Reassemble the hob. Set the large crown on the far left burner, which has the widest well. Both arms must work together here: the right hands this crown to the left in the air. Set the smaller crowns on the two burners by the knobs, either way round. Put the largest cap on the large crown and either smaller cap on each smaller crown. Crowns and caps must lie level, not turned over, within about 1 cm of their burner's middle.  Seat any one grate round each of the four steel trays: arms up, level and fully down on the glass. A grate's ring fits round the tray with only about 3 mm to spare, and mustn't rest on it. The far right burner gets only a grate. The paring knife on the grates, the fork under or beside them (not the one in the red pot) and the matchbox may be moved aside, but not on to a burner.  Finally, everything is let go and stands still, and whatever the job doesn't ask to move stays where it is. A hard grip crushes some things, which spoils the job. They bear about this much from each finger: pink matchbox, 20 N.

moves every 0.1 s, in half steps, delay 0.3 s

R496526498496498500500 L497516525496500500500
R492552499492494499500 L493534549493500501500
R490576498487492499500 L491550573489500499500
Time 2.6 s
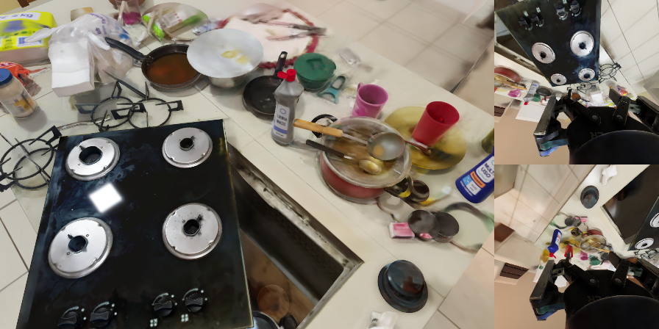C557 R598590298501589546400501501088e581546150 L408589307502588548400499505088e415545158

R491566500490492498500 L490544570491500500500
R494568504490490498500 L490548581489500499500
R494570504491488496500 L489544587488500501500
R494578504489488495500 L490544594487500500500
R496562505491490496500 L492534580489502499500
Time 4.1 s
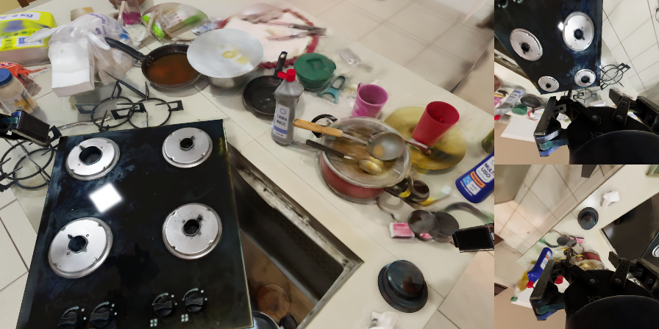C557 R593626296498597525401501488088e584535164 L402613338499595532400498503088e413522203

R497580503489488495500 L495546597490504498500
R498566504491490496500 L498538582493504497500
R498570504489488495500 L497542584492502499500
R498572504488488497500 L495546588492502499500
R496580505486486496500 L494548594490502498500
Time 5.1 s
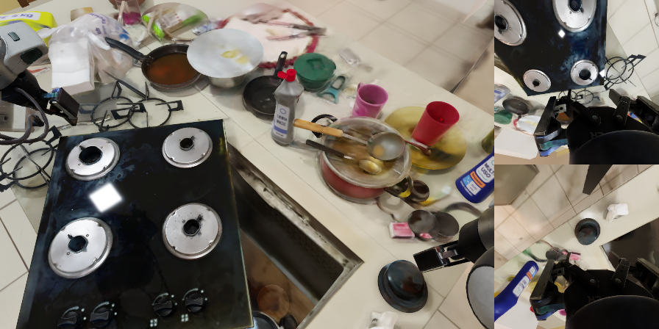C557 R589652295498599511403501478088e587523190 L399630363499598521400498502088e414524240

R499568508488490497500 L495542579488502497500
R499572511488488497500 L494544581488504497500
R497580512488488497500 L492548589488504497500
R498566510490490498500 L493538574490504498500
R499546513492494499500 L491542577490502498500
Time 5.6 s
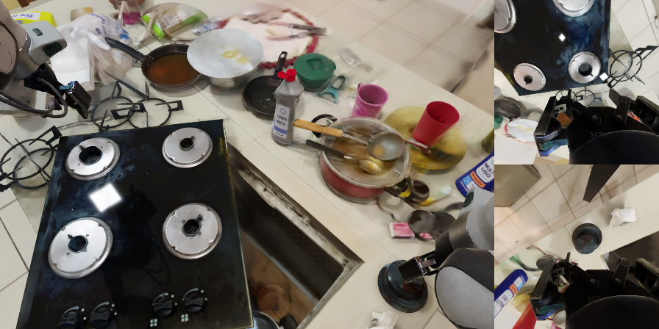C557 R588665294500600503404500472088e586520207 L398638375499599514400499502088e415530256

R500522513 L491544582488502497500
R500506513 L490546585488502497500
R501496512 L491538577490502498500
R499494508 L494538572491502496500
R499496506 L497532565493502497500
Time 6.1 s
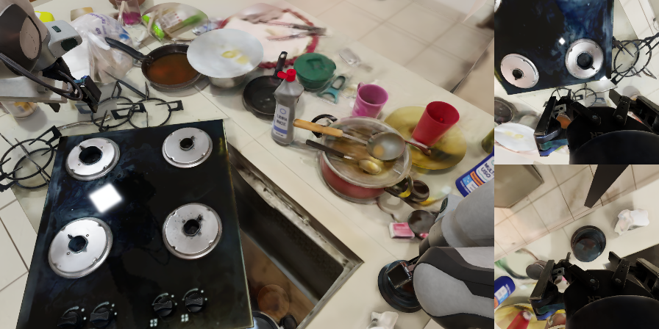C557 R587674294502600497405501469088e585521220 L396647388498600507400498502088e415541271

R498496505 L498526556494502495500
R498498504 L499520550494502495500
L500514544496500494500
L502512538496500494500
L503510532496502494500
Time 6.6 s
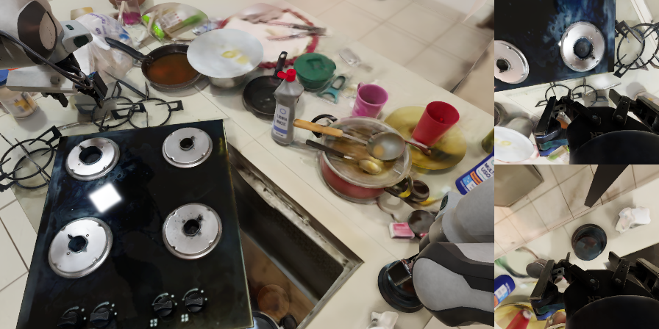C557 R587673295501600498405500468088e585521221 L395653397498600503400498502088e414552281

L505508528496502494500
L505508528498502495500
L505508528
L507506523498500495500
L508502517498500495500
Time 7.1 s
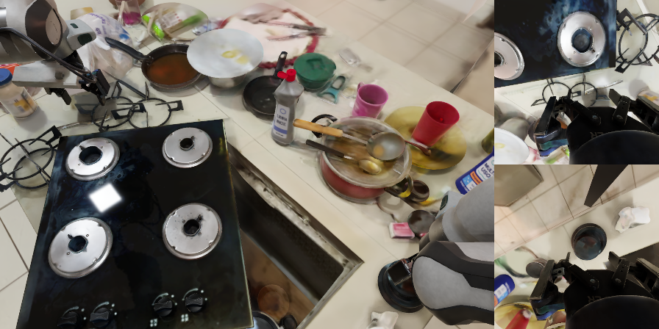C557 R587673295501600498405500468088e585521221 L394656401498600501400498502088e413558286

L508500512498500495500
L507498510498500495500
L507496508498500495500
L506496507499500493500
L506498507
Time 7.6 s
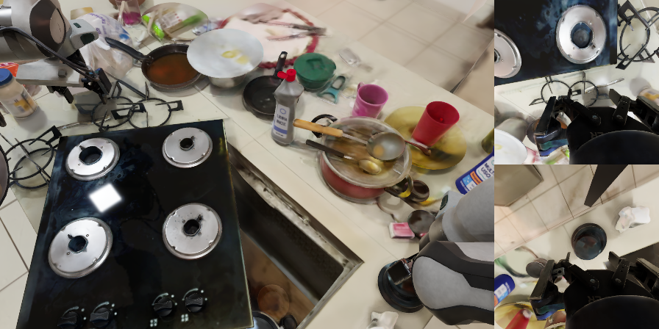C557 R587673295501600498405500468088e585521221 L394657403498600500400498502088e413561288

L502500505
hold
hold
hold
hold
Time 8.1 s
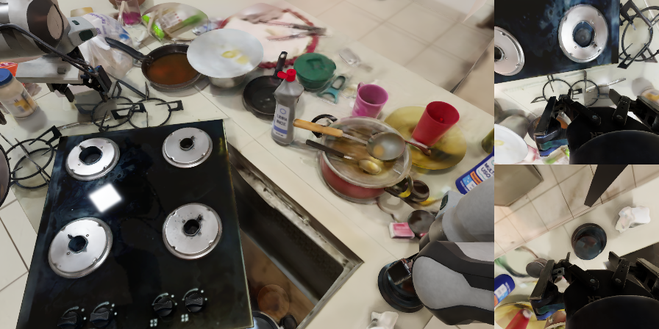C557 R587673295501600498405500468088e585521221 L395656404500600500400500502088e412562288

hold
hold
hold
hold
hold
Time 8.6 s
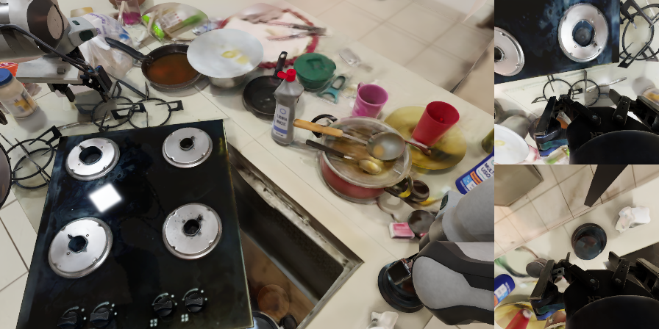C557 R587673295501600498405500468088e585521221 L395656404501600500400501503088e412563289

hold
R502512496 L501528498499500502460
R502524496 L500558500499500502460
R502534495 L499582502499502502460
R503536493 L498580505502502501460
R502538495 L498576510504502502472
R502534496 L498564510506500501483
R500532500 L498552510
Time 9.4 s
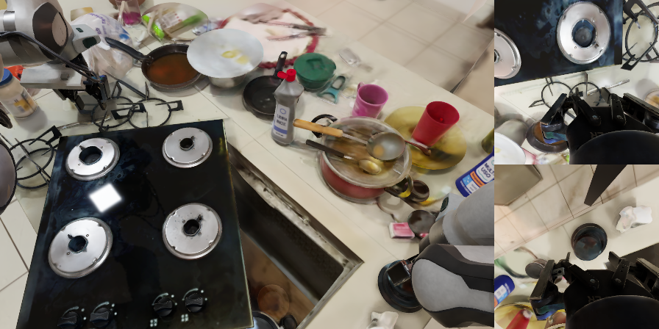C557 R587675295500600499405500468088e584521223 L395664403500600498400501503047e412565290

R502528501 L498542510
R502522501 L499530508
R502520501 L499526506
R501518503 L499522506
R501518503 L499524506
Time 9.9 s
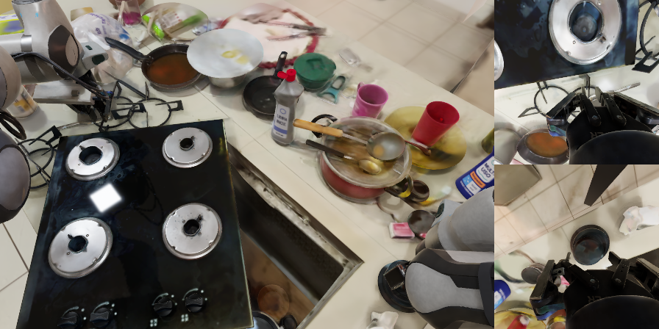C557 R587680294500600499405500468088e584522228 L395674403500600498400500503030e412570292

R501520503 L499526506
R501522503 L499528506
R501522503 L499526506
R501518503 L499520506
R500514504 L499514506
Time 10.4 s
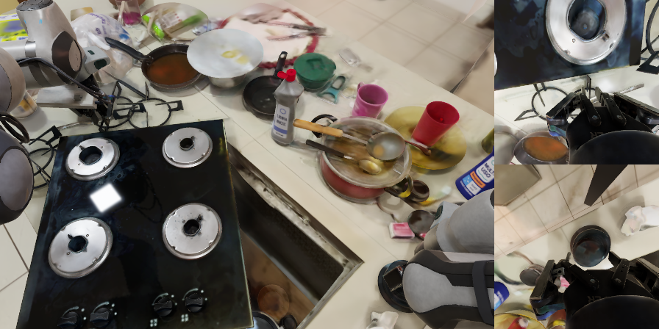C557 R588681294500600499405500469088e583522230 L395677403500600498400500503030e412571292

R500512504 L499510508
R499510506 L499506508
R499510506 L499506508
R499508506 L499506508
R499508506 L500506504
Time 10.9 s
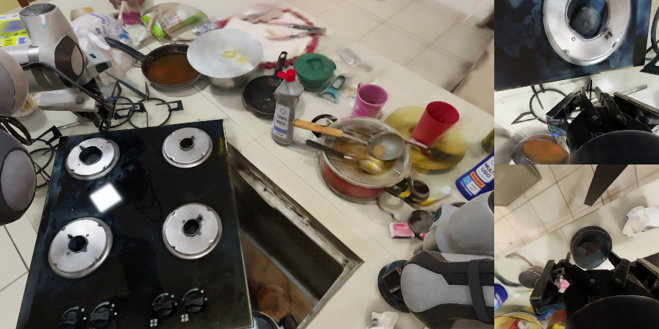C557 R588682293500600499405500469088e583523231 L395679403500600498400500503030e412572293

R498504504 L500506500
L501504498
hold
hold
hold
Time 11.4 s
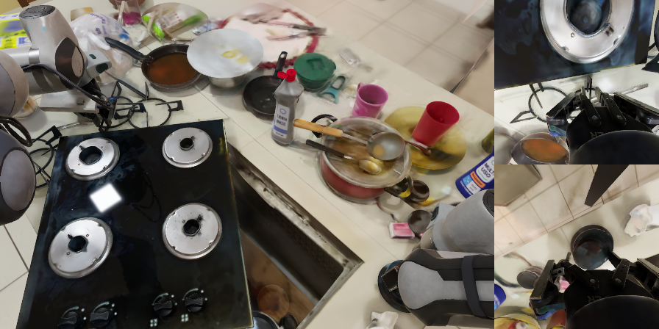C557 R588684294501600498405500468088e582523233 L394680404500600501400500503030e412572293

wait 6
R501498498502500501477
R501498498502500501477
R501498498502500501479
R502498496500500500486
R502498496500498500486
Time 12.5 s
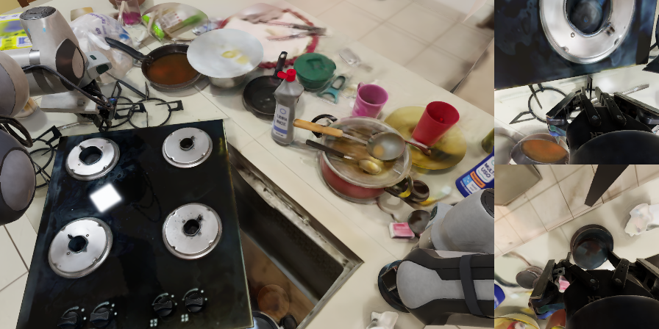C557 R587684295501600498405500468079e582524234 L394680404500600501400500503030e412572293

R502498496500498500486
R502498496
R502498496
R502498496
R502498496
R501474498
R500448500
R499426502
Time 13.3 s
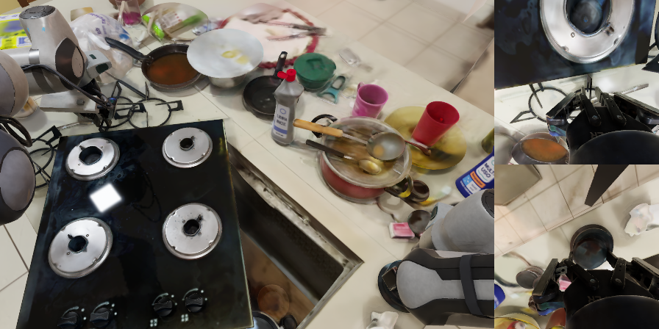C557 R588683294501600498405500468079e583523231 L394679405500600501400500503030e412572293

R500410500
R500426500
R502450496
R502476495
R502494495497504497490
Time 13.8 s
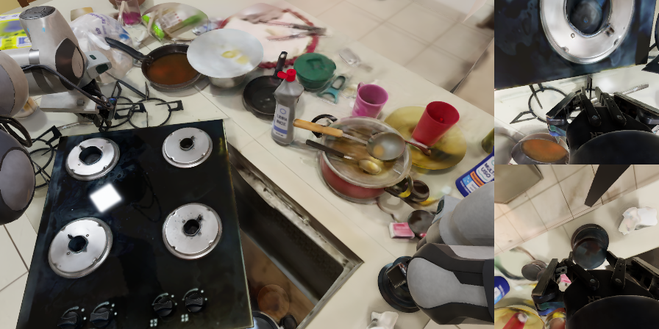C557 R587673295500600499406499466079e584521223 L394679404500600501400500503030e412572293

R503500497497504497490
R504500500497504497490
R504500502497504497490
R503500503
R502500505
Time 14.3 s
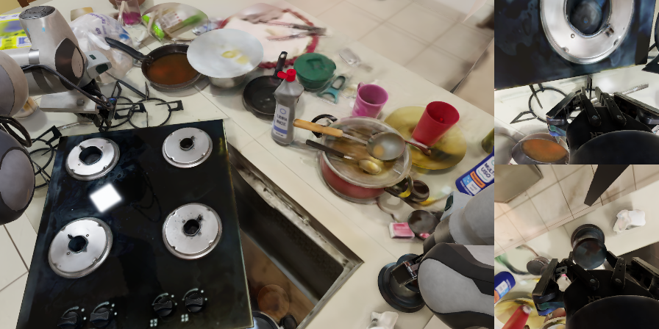C557 R587671294500600499406500466079e585520216 L394679404500600501400500503030e412572293

R501498507
R501498507
R502500505
hold
hold
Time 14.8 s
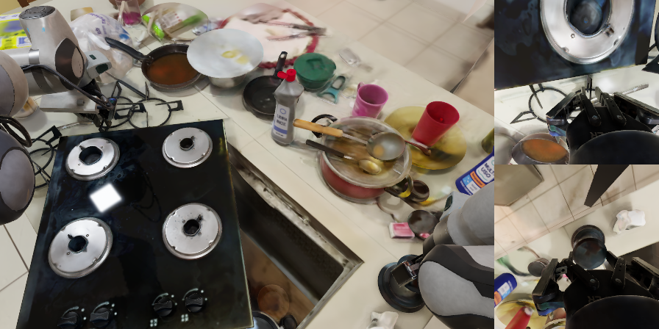C557 R587671294501600498405500468079e585520216 L394679404500600501400500503030e412572293

hold
hold
L500500500499500502470
L500500500499500502470
L500500500499500502471
L500500500499500502486
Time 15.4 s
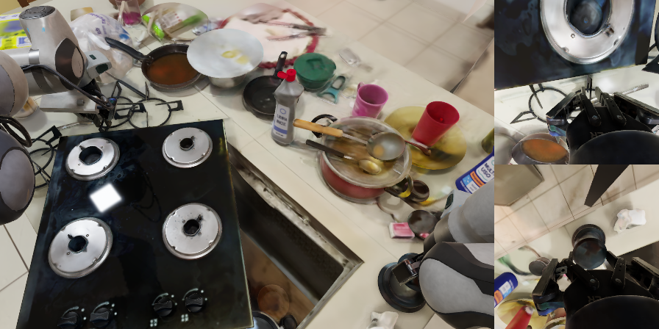C557 R588671294501600499405500468079e585520216 L395679404500600501400500503022e412572293

hold
hold
hold
hold
hold
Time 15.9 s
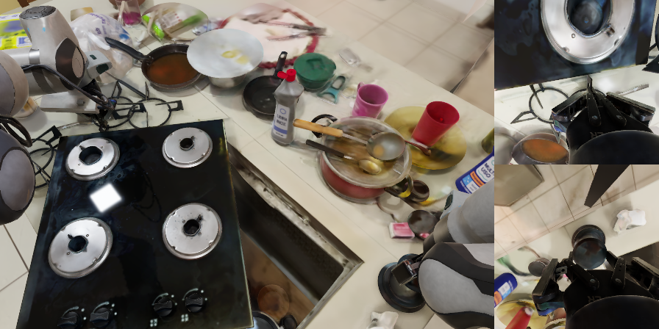C557 R588671294501600498405500468079e585520216 L395679404500600501400500503004e412572293

hold
L496500500
R478478499 L496500500
R458456496 L496500500
R440434492 L496500500
R419434498 L496502500
R409442507 L496502500
R403458511504504502490 L497502501
R399474515
R397484519500506504490
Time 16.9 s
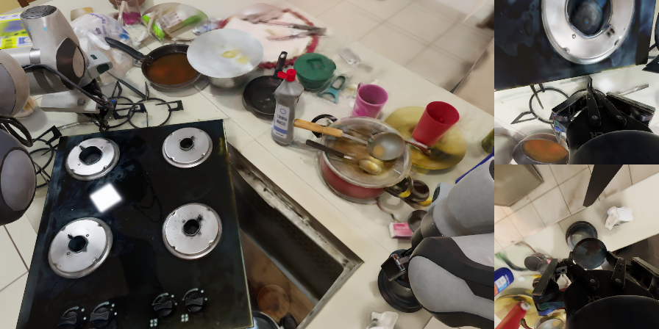C557 R577664296502600498406501466079e584520213 L395679404500600500400500503004e412572293

R396492521498504504490
R425498516496504505490
R424504518496504505490
R420506521496506505490
R407504526497506503490
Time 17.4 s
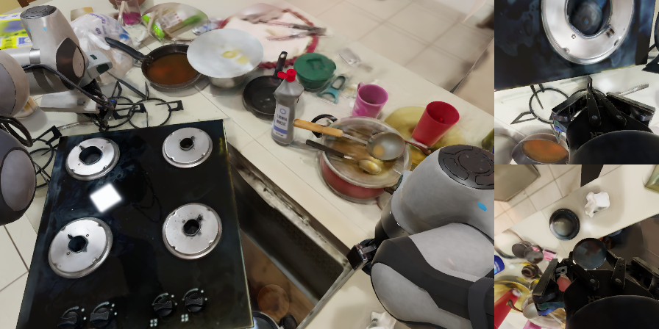C557 R560661300502600500406502467079e582520214 L395679404500600500400500503004e412572293

R424504518497504503490
R419504518497504503490
R417504519496504505490
R404502522496506505490
R422502517496506505490
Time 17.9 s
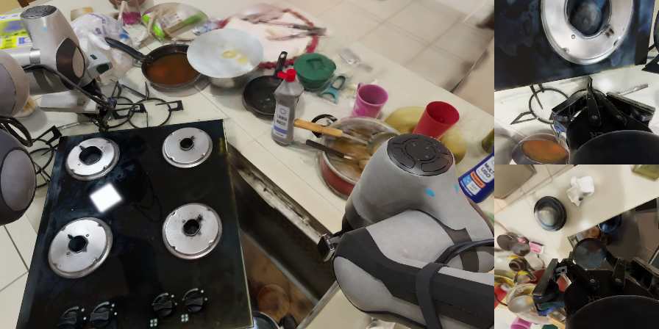C557 R549662304502600500406502467079e578521220 L395679404500600500400500503004e412572293

R417502517494506504490
R415504518494506504490
R404502522494504504490
R423502515494504504490
R420502516494504504490
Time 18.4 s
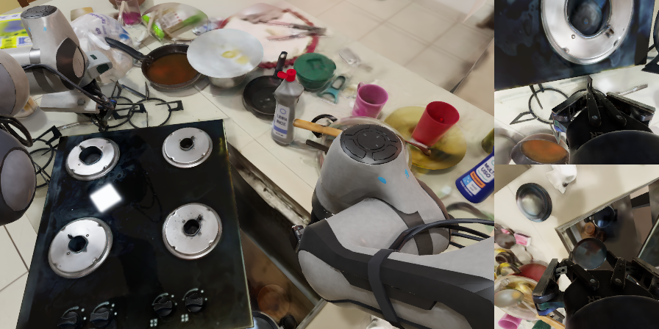C557 R534662309502600500405502468079e573522227 L395679404499600500400499503004e412572293

R417502519497504503490
R404502522497504503490
R423502515497504503490
R422502517495504502490
R420502521
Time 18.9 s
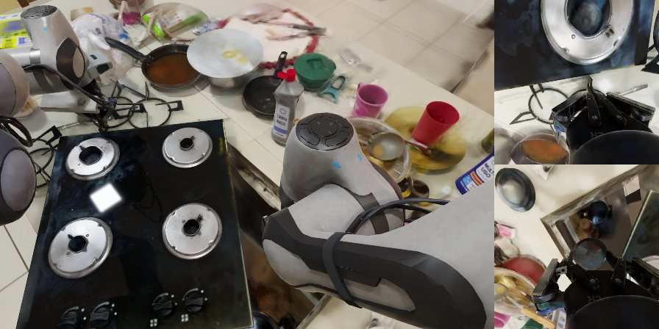C557 R521662313501600500405501468079e569525234 L395679404499600500400499503004e412572293

R410500525
R428500518
R423502520 L499494502
R422502522 L500486500
R411502526 L500478500
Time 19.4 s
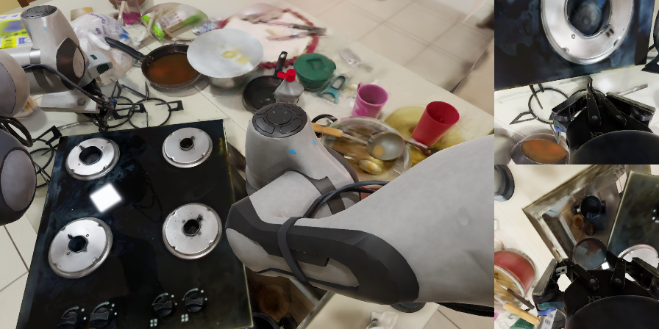C557 R506663318500600499405500469079e563528241 L395679404499600500400499503004e412572293

R429500520 L500478500
R425502521 L508478497499492497497
R419502523 L514480493499486497497
R409500527 L520480489499482497497
R427500520 L519480491501488498497
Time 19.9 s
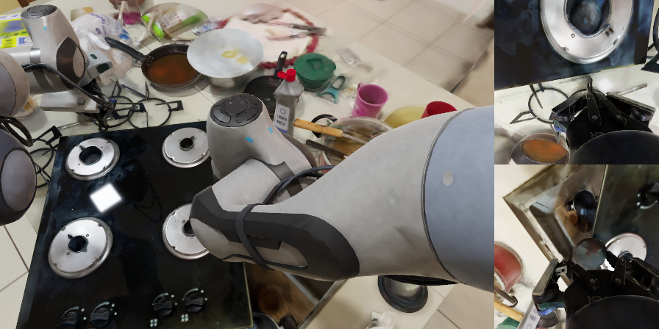C557 R494663322500600499405500469079e557533246 L394679404499600500400499503004e412572293

R422500522 L523480493501492498497
R419500523498502499490 L525480494
R409500527 L525480494
R426498519 L520480494
R420500521 L520480494
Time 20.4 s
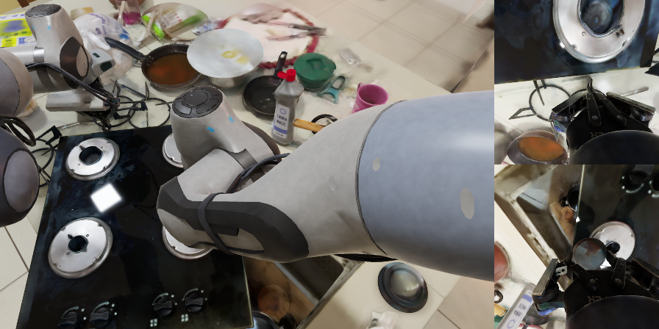C557 R481664326501600499405500470079e551538251 L397679405499600500400499496004e413572293

R417500524 L520480496
R408500528 L523480497
R425498521 L520480496
R421500523497504501490 L519480498
R416500525 L519480498
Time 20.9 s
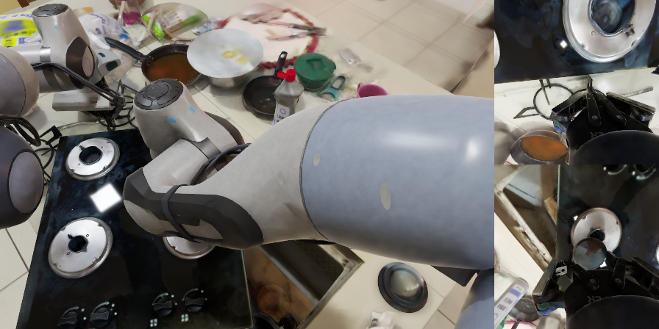C557 R468664330501600499405501470079e544545256 L401679405499600500400499495004e415572293

R405498529 L521480498
R424498522 L516480499
R419504524 L512476497
R418510526 L508474497
R414510529 L505472498500498496496
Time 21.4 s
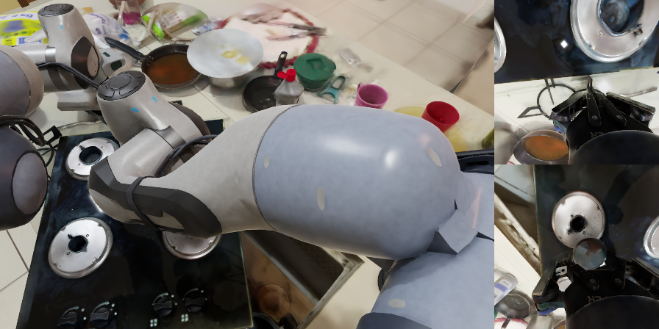C557 R454664335501600499404501471079e537555260 L403679405499600500400499495004e416572293

R430508523 L503470497
R450522519 L504460495500498491496
R470532513 L505452494501498489496
R483534508 L503448493500498485496
R489530504 L506446492501498483496
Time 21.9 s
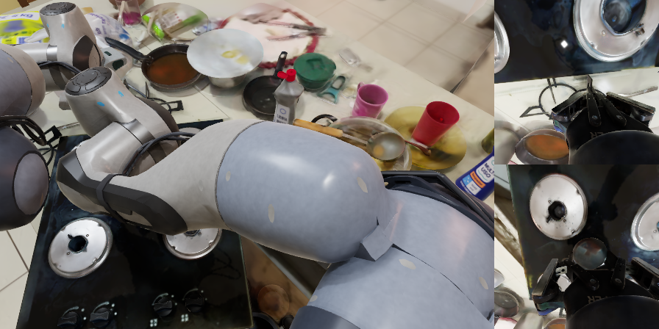C557 R442666338501600499404501471079e530567263 L404678405499600500400499495004e416572293

R490520502 L511444490502498481496
R488510501 L517446488502498481496
R488506501 L519448487500500480496
R488504501 L522448486500502480496
R488506501 L522448486501502478496
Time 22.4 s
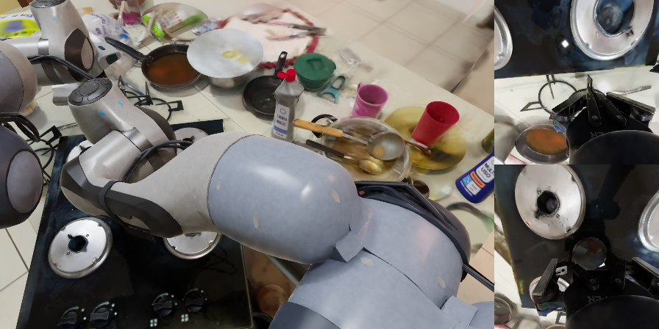C557 R441673339502600498404501471079e528573265 L402674406501600500400501493004e414571292

R488506503 L521448488503502479496
R486504502 L520454489502504481496
R486504502 L518458489503504484496
R488504501 L521464488503504484497
R488504501 L521464488502504486497
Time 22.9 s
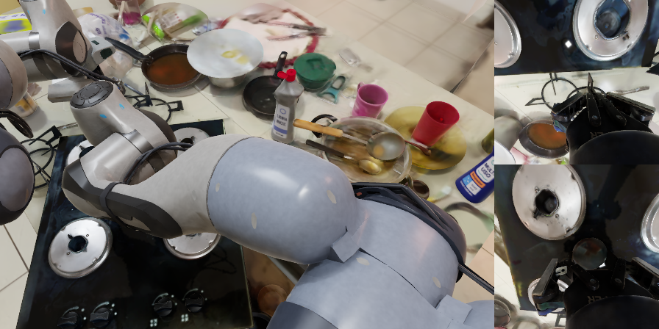C557 R441674339502600498404501471079e528574265 L402671406505600500400505491004e413570292

R488504501 L521466488502504486497
R488504501 L521466488502504486497
R489504499 L517468488501504487497
R492502499 L510474487501504492497
R494502499 L505486489
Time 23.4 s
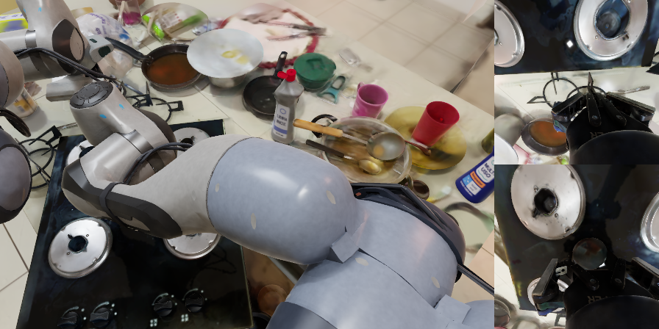C557 R441674339502600498404501471079e527574265 L403669406508600501401508492004e413568291

R496502498 L502500490
L502508496
L499512502
L499510508
L498506510
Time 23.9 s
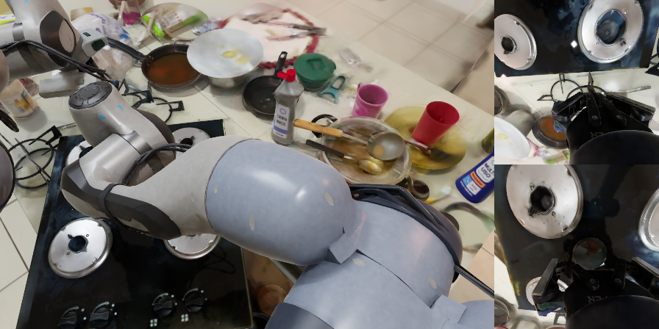C557 R440674339501600499404500471079e527575265 L405665403512599500401512494004e412564289

L497504512
L497504512
L497504512
L498504510
L499506508
L499506506
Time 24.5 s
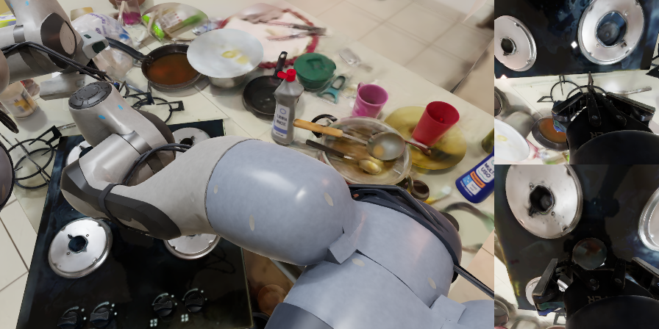C557 R440674339501600499404500471079e527575265 L405666403512599501401512494004e412564289

L499504506
L499502506
L500500504
hold
hold
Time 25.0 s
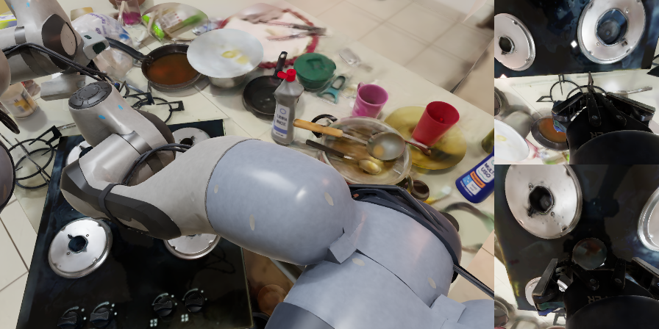C557 R440674339500600498404500472079e527575265 L404666404512599501401512494004e412565289

hold
hold
hold
R503502499500500500514
R503502499500500500509
R503502499500500500509
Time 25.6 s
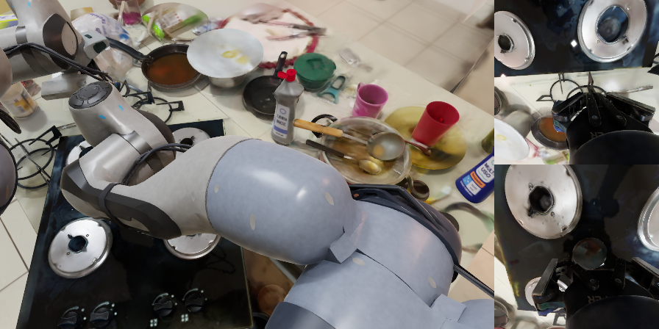C557 R440674339500600498404500472079e527575265 L405666405512599502401512494004e412565290

hold
R502494501
R502494501
R502494501
R502494501
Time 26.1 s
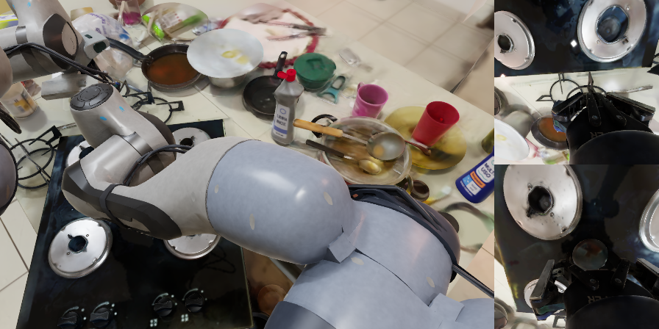C557 R440675339500600498404500472088e527576265 L404666405511599502401511494004e412565290

R502494501
R502494501
R502494501
R504464500
R507434499
R511406496
R540412485499496497500
R570428472497494497500
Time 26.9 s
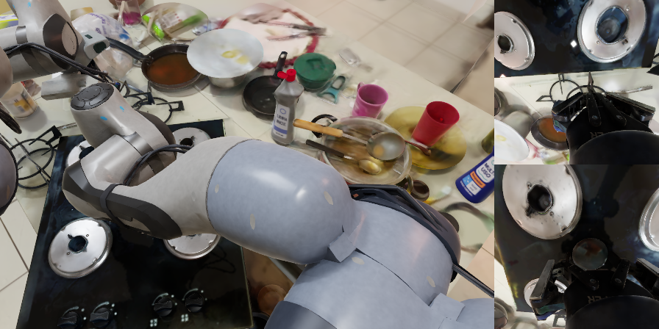C557 R439674340500600499404499472088e528573265 L404666404511599501401511494004e412565290

R592452463495492496500
R605472458496488498500
R608482457496486498500
R608488455497486501500
R579488461497490501500
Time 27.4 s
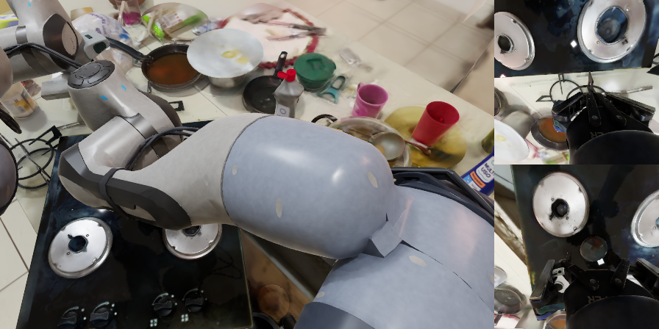C557 R448663338501600500404501470088e534562262 L404666404511599501401511494004e412565290

R576486462499490502500
R578486463499490502500
R586486465499488502500
R569484474498490504500
R573482474498490504500 L516496499498492504497
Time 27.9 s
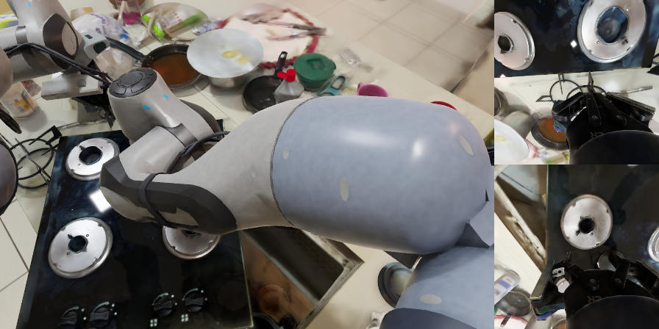C557 R464663333502600499406501465088e543548258 L404666404511599501401511494004e412565290

R576482473498490504500 L534492498497484507497
R585484468498490504500 L550488496496478509497
R564482474498492504500 L542488495496484509497
R567480473498492505500 L539478491498486510497
R569480474498492505500 L534468489497484512497
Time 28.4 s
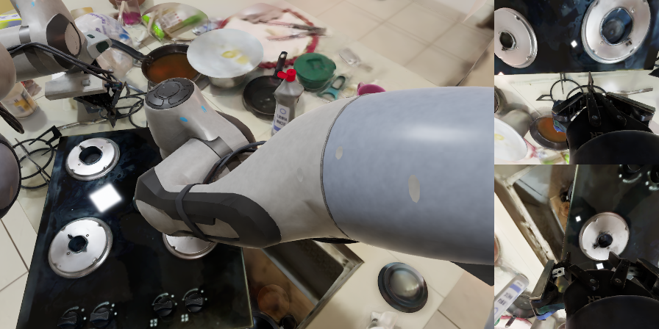C557 R479663328503600500408502460088e550540254 L408666404510599501401510487004e414565290

R579482472498490505500 L534460487496482514497
R560482479498494505500 L524464487497486512497
R564480476499494506500 L527450484499490511497
R566478475499492506500 L527436479499490511497
R576480473499492508500 L528424473499488513497
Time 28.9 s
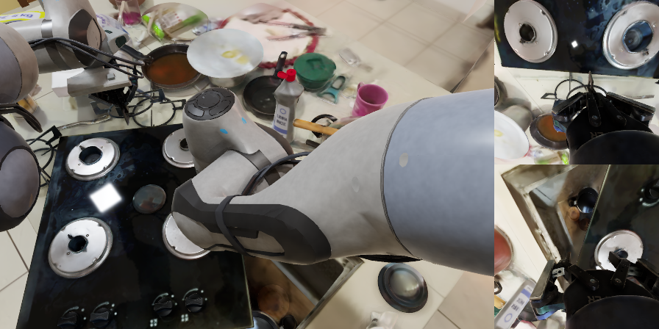C557 R495664324504600499410503456088e557534248 L418662404506600500403506476004e420563288

R559478481499494508500 L517438473499492511497
R564478481499494506500 L531454461499486511497
R566478480499492506500 L545474450499480508497
R576478478499492506500 L558484441499476508497
R558478484499494506500 L544490452499482508497
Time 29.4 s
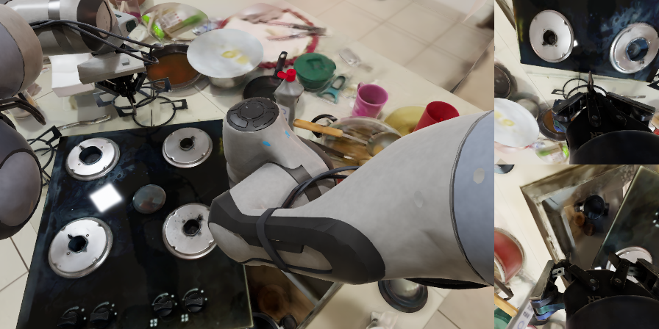C557 R507664319503600499412502452088e562529243 L425652403503600501405504470004e424558285

R562476484501494507500 L546492453501482507497
R567476484501494507500 L548494452503478508497
R576478482501492507500 L557496447503474508497
R562478489502494505500 L542496456505482509497
R565476488502494505500 L548494454506480507497
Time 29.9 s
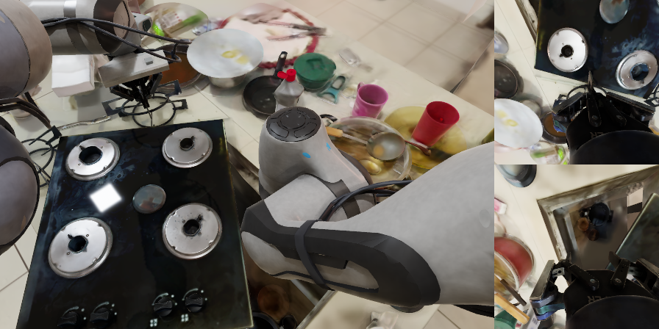C557 R521664314503600499415502447088e568526236 L438650394503600498411501454004e429551280

R566476486501494507500 L550494453506478507497
R575476484501492507500 L559494448506474507497
R559476492501494507500 L544494456506482507497
R563476491504494506500 L549492456506480507497
R566476490503494508500 L549492454506478507497
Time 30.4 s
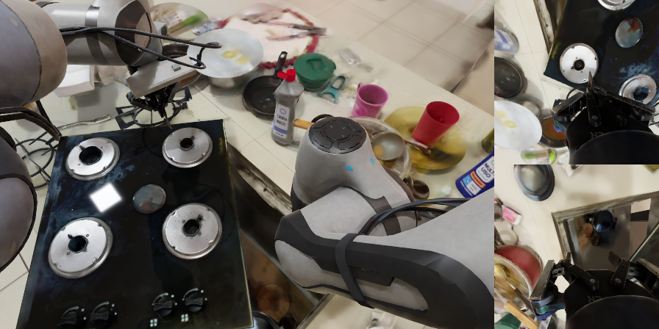C557 R535664310503600498417502444088e572523230 L451651386502600497420500441004e434547275

R576476486503492508500 L558494450506474507497
R561476492503494508500 L544494461506482507497
R563474491504494506500 L548494458506482505497
R564474490504494506500 L550494457506480505497
R576476488504492506500 L559496452506476505497
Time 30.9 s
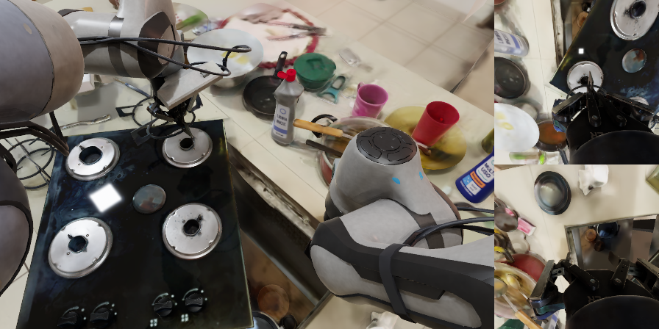C557 R549665306503600498420501440088e576521224 L463650378502600497429499429004e438543270

R560476494504494506500 L544494461506482505497
R565480497504494506500 L528514473506488505497
R569484498504492506500 L509530484506494505497
R574486501504492506500 L499544493506496505497
R562486504505492504500 L497540497506498505497
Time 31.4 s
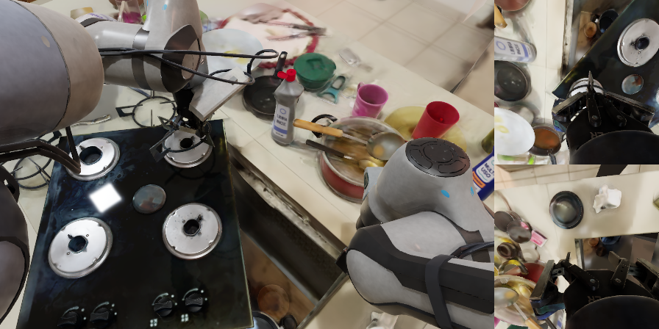C557 R560665302503600498422501437088e579521219 L473651371502600497439499421004e440541266

R547496513505494504500 L498530499506500505497
R532504517505494502500 L498522504506500505497
R525510522505494502500 L498516505506502505497
R524514524505494502500 L498512505505502504497
R523516526504496502500 L497512507505502504497
